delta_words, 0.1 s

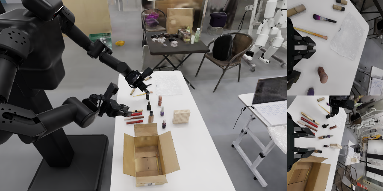R -86 640 632, 75 57 35, 42 0 -91, 33. L 28 788 978, 47 84 27, 50 0 -86, 13. Camera 860, 0 64 77, 100 0 0

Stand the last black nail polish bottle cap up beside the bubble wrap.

R right 0 open 1 L down 4 tipaway 0 close 13
